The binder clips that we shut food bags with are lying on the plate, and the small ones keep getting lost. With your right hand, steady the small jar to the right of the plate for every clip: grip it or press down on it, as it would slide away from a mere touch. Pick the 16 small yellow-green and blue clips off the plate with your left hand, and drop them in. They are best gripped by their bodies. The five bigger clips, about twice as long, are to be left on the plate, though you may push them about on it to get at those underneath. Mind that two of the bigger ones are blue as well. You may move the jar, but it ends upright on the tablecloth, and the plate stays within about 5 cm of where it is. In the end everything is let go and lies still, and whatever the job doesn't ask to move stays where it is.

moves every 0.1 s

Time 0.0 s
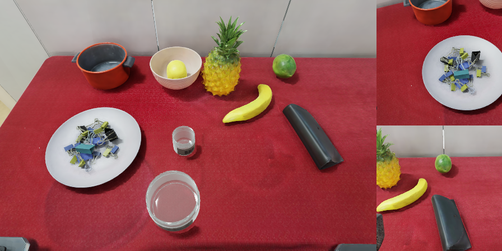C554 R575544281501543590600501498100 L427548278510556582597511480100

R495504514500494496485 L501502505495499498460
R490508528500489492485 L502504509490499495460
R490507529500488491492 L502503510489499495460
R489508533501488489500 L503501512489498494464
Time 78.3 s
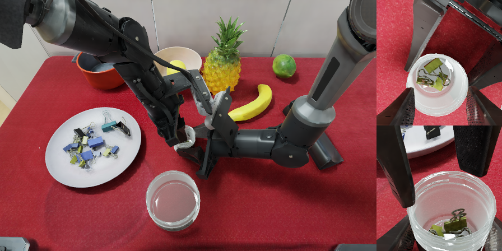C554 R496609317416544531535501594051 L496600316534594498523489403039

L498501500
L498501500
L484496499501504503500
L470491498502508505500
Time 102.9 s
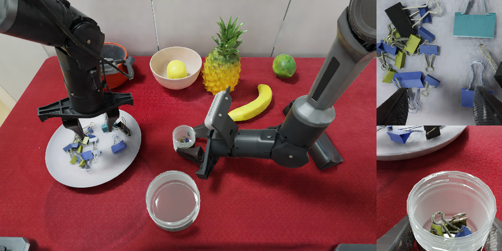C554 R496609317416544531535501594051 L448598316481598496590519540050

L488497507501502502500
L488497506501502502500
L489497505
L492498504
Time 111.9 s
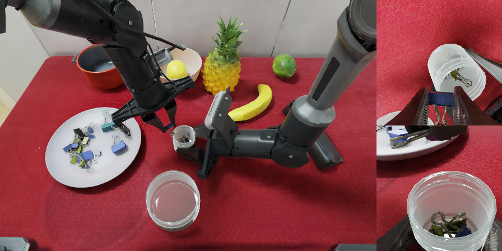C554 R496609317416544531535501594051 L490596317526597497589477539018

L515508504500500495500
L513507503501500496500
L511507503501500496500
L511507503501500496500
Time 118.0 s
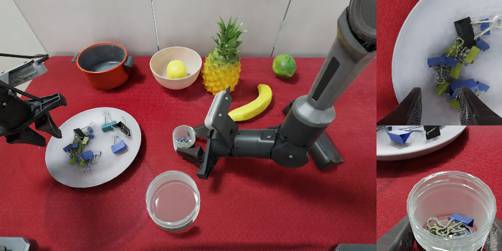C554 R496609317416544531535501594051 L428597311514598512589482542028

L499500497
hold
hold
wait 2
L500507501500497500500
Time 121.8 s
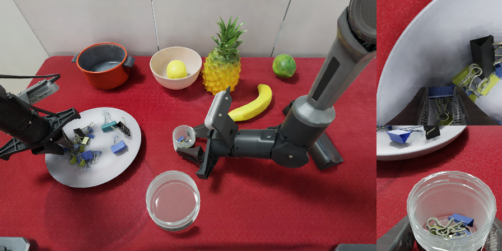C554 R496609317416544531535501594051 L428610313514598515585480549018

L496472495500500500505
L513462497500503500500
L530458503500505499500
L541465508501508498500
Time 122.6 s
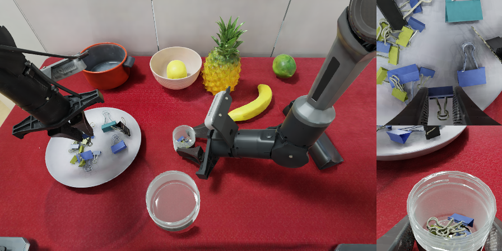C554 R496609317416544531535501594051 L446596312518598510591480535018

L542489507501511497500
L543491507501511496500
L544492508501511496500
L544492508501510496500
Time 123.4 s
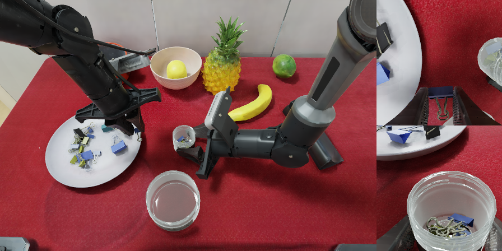C554 R496609317416544531535501594051 L475595315525597502596475509018

L545497507502512494500
L542497506502511494500
L531496505502507495500
L527496505502506496500
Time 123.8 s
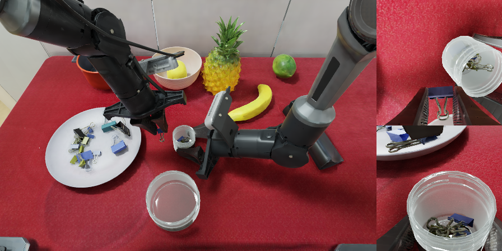C554 R496609317416544531535501594051 L486597316529596499596471499018

L524496506502505496500
L523497506502505496500
L521496505502504496500
L518495505502503497500
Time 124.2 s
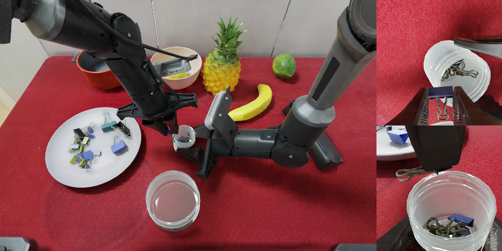C554 R496609317416544531535501594051 L491599317530595498595470494018

L516494505502503497500
L515493505502502497500
L514493505502502497500
L514493505502502497500
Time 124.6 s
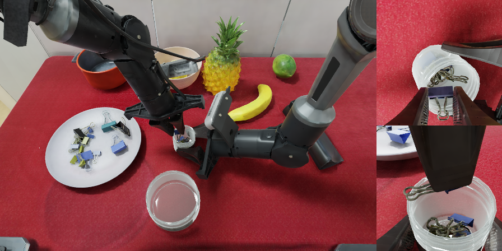C554 R496609317416544531535501594051 L495600317531595497595469491018

L513493505501502497500
L510494504501502497500
L507493503501501497500
L506493502
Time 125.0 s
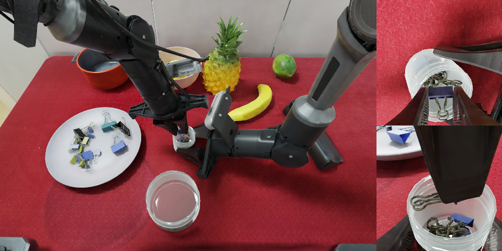C554 R496609317416544531535501594051 L496601318531595497594469490018

L505492502
L505492502
L505492502
L504492502
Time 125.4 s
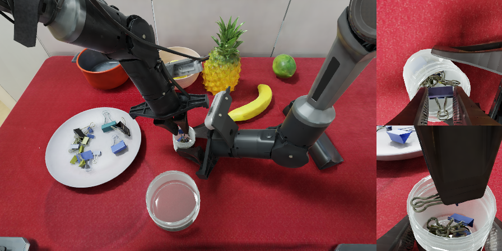C554 R496609317416544531535501594051 L497600318532595497594468490018

L503493502
L503494502
L502495502
L501497502
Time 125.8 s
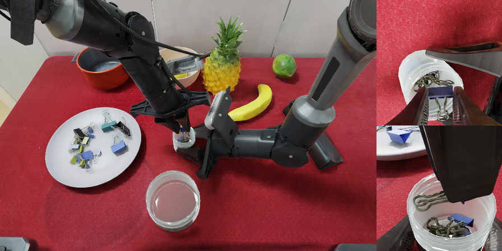C554 R496609317416544531535501594051 L497599318533594498594467490018

hold
hold
hold
hold
L499500500500500500520
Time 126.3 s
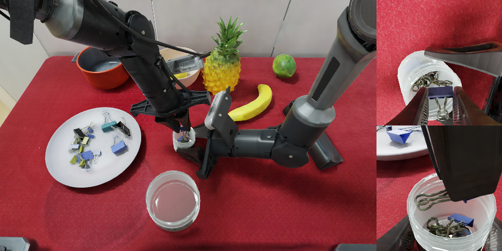C554 R496609317416544531535501594051 L498599318534594498594466490022

L499500500500500500520
L499501500500500501511
hold
hold
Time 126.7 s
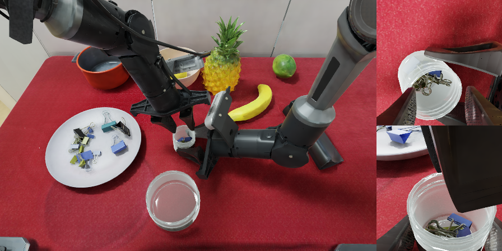C554 R496609317416544531535501594051 L498599318533594498594467489037

hold
L485497499501502503500
L471493497501505505500
L462491495501506506500
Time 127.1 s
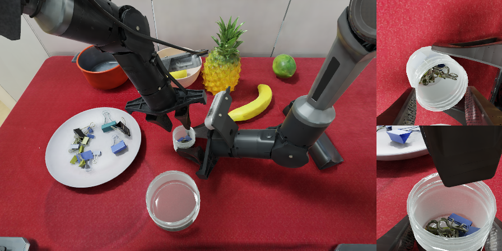C554 R496609317416544531535501594051 L494596318531595498594469486037

L456494494501508509500
L453497493501510510500
L454499492501510510500
L453502492501511510500
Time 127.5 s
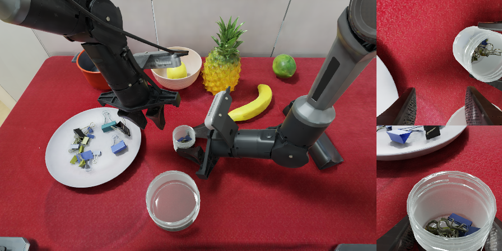C554 R496609317416544531535501594051 L480594317522598498595478476037

L453503492500511511500
L454504493500510511500
L453505492500510511500
L454506492500510510500
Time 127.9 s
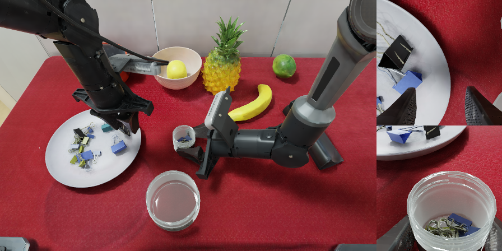C554 R496609317416544531535501594051 L466594315511599497593489466037

L457507492499510509500
L469506494499508507500
L474507494499506506500
L476507494499506505500
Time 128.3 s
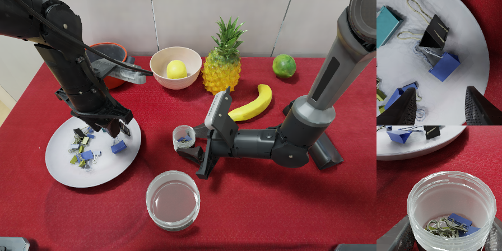C554 R496609317416544531535501594051 L456596314504600496591495458037

L477508494498505505500
L480507496499505505500
L483506496499504504500
L485506496499503503500
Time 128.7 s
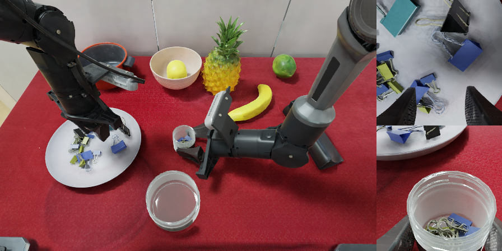C554 R496609317416544531535501594051 L451597313499600495589499454037

L487506496499502503500
L488506496499502503500
L488506496499503503500
L489505496499502502500
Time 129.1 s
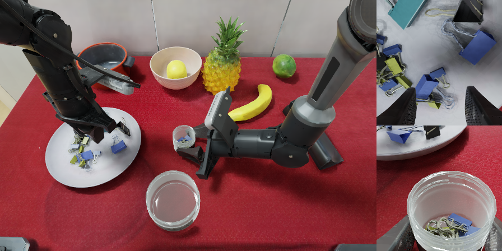C554 R496609317416544531535501594051 L448598313496600495587501452037

L491505497
L494504497
L496503498
L497503498
L497503498
L497503498
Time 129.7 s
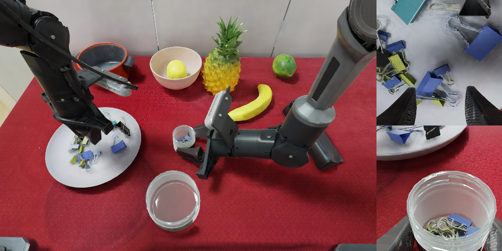C554 R496609317416544531535501594051 L447598312496600494587501451037

L497503498
L498502499
hold
hold
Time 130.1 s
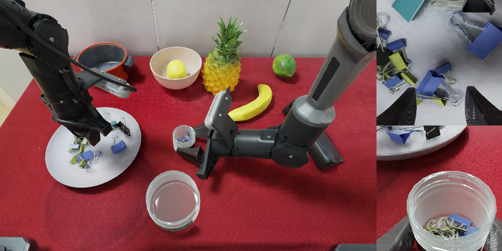C554 R496609317416544531535501594051 L446599312496600494587501451037

hold
L499499498501492501509
L498499497502484501509
L497498496503478501500
L497497497503475501500
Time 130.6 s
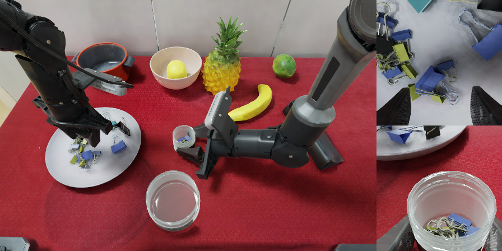C554 R496609317416544531535501594051 L445598311495600495594503465045

L497497497503474501500
L497497497503474501500
L497498496503474501500
L497498497504474501500
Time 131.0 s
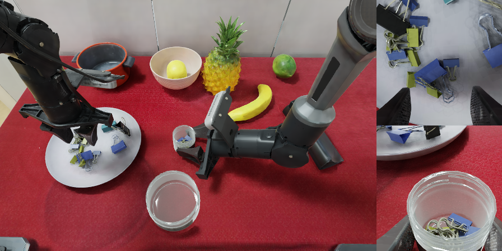C554 R496609317416544531535501594051 L443598310494600497600506493045

L497498497504474501500
L497497497504475500500
L498498496503475500500
L498498496503475500500
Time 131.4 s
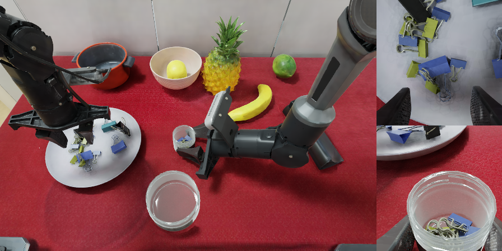C554 R496609317416544531535501594051 L442597309493600499597507522045

L497499496503474500500
L497499496504474500500
L497499496504475500500
L498500496504475500500
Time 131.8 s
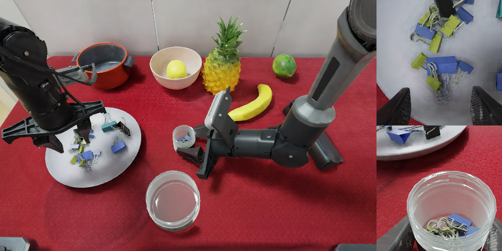C554 R496609317416544531535501594051 L440597307493600501587506548045

L499500498503483500500
L501500499502491500500
L501499500501497500500
hold
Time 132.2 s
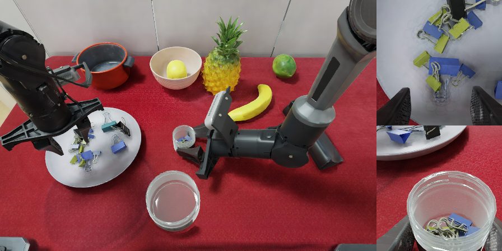C554 R496609317416544531535501594051 L440597307492600502582505558045

hold
hold
hold
hold
hold
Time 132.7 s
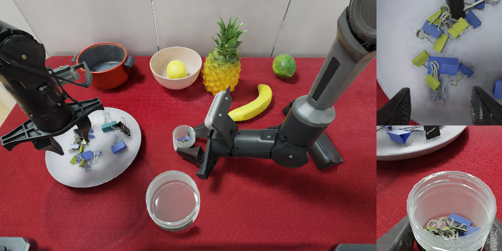C554 R496609317416544531535501594051 L440597307492600502581505558045

hold
L501507500
L502513500499501500500
L502519501
L500523500498501500500
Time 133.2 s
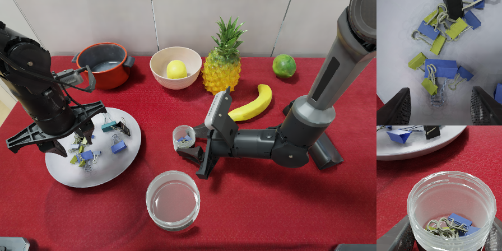C554 R496609317416544531535501594051 L441600307493600502582505558045

L500517500
L499515500
L499514500
L498515500
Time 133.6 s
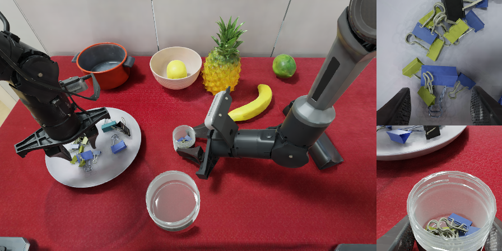C554 R496609317416544531535501594051 L441605307493600502582505557045

L498511500
L498510500
L498510500
L498512499
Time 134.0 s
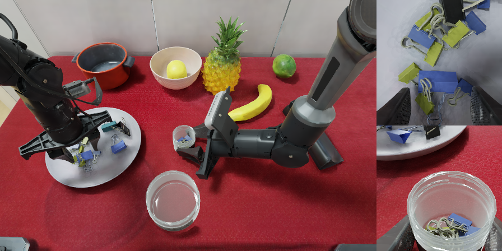C554 R496609317416544531535501594051 L441607307493600502582505556045

L498512499
L498511499
L498508499
L498505499
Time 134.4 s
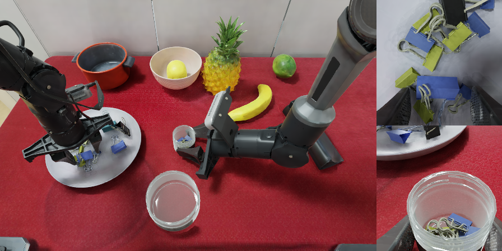C554 R496609317416544531535501594051 L441610307493600502582505556045

L498504499
L498504499
L498504499
L498503499
L498502499
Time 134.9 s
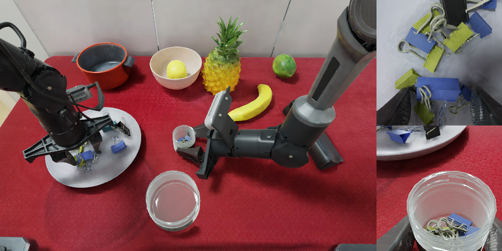C554 R496609317416544531535501594051 L441610307493600501582505556045

L499501500
L499501500
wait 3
L500500500500500500495
L500500500500500500495
L500500499500500500490
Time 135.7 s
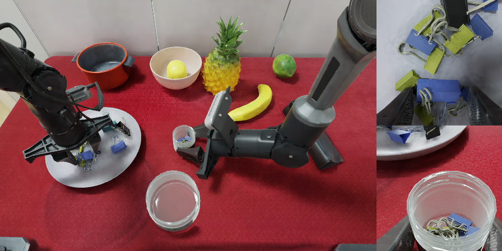C554 R496609317416544531535501594051 L441611308493600502582505557041

L500500499500500500490
L500500499499500500490
L500500499500500500490
L500500500500500500490
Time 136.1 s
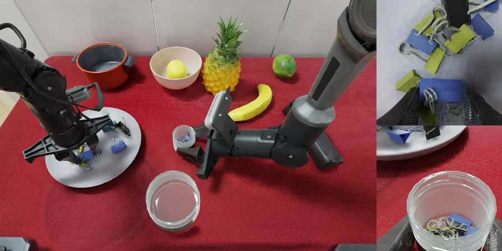C554 R496609317416544531535501594051 L440611307493600501582505557032

L500500500500500500495
L500500500500500500495
L503492499500503500495
L506484499500505500505
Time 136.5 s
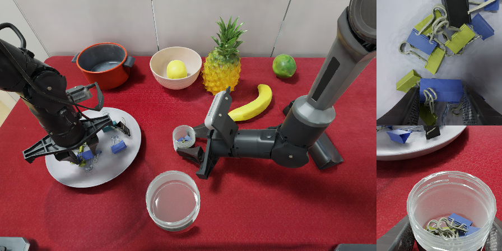C554 R496609317416544531535501594051 L440611307493600501582505557032

L512484498500511499500
L518486499500517499500
L523490501501520499500
L525492501501521499500
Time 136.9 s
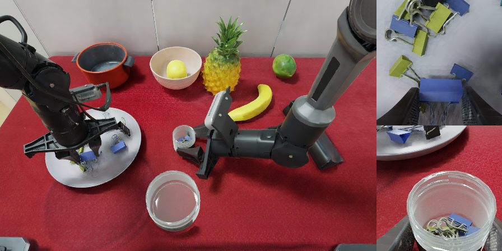C554 R496609317416544531535501594051 L444607306492600501591506541032

L525493501501521499500
L524494501501522499500
L523495501501521499500
L520497500501518499500
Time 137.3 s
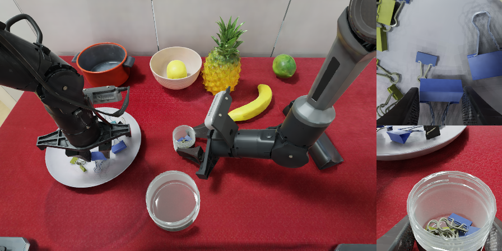C554 R496609317416544531535501594051 L451607305494600503598506519032

L517498500501515499500
L515499501501511499500
L515499502501508499500
L514500503501507499500
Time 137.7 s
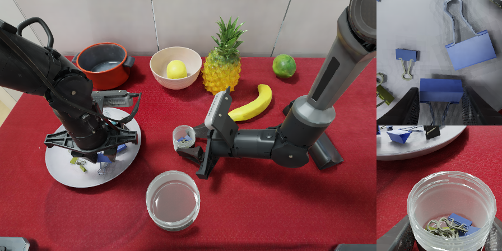C554 R496609317416544531535501594051 L454607304494600503600506507032

L514501503501506499500
L513501503501506499500
L511499503502504499500
L509498504502502498500
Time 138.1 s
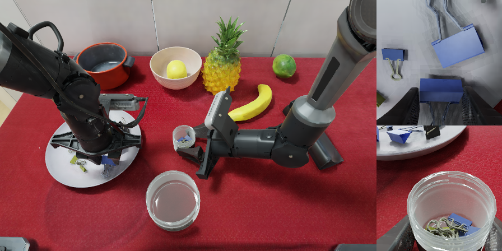C554 R496609317416544531535501594051 L456608303493600502600507502032

L508497505
L507497505
L506497505
L506497505
L506498504
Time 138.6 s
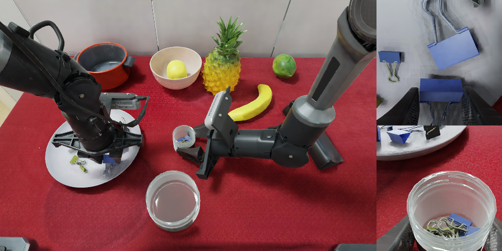C554 R496609317416544531535501594051 L457608304494600503600506502032

L504498503
L503499502
hold
hold
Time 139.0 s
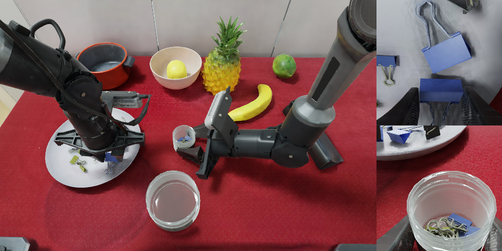C554 R496609317416544531535501594051 L458608305495600504600505502032

hold
hold
L500500499500500500514
L500500500500500500514
L500500500500500500508
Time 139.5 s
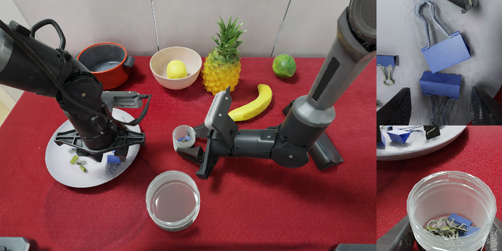C554 R496609317416544531535501594051 L458608305495600504600505502045

hold
hold
hold
L494482501499501500500
L489463503498501499500
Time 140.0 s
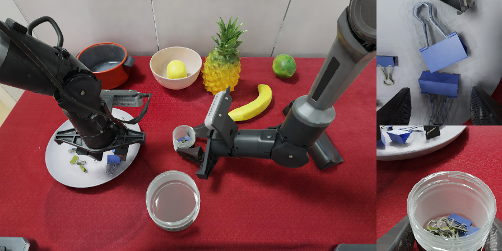C554 R496609317416544531535501594051 L458607305496600505600504501045

L482468506496501499500
L478483506495501500500
L479496505495501500500
L483499504496501500500
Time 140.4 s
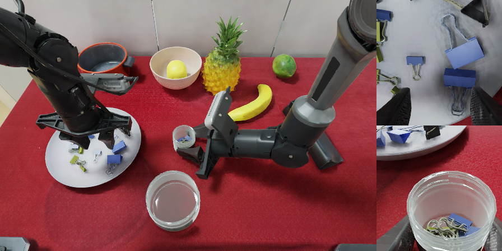C554 R496609317416544531535501594051 L453599308497600502600503499045

L486499503497501499500
L488499502497500500500
L489500502
L489500502497500500500
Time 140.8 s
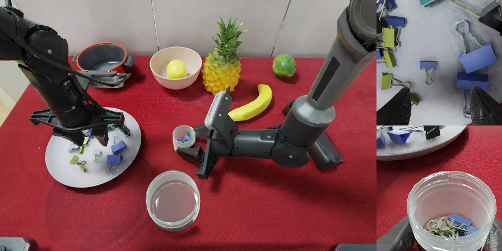C554 R496609317416544531535501594051 L449599310499600500600501498045

L489500502497500500500
L491501501497500500500
L493501499497500500500
L496501498
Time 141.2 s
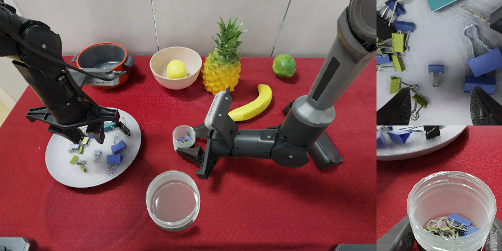C554 R496609317416544531535501594051 L447599311499600499600501497045

L497501497
L497501497
L497501497
L498501497
